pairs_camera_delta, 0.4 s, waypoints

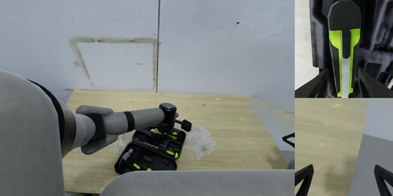R 605 161 594, -8 16 98, 98 -14 10, 89. L 96 170 745, 2 69 73, -30 70 -65, 42. Base. Camera 699, -2 -69 -72

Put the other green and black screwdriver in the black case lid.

L: position x=-6 y=-38 z=-33 rotation rx=+0.8 ry=-1.0 rz=-2.6 grip=+1 | base forward=+0 left=+0 turn_left=+0.0
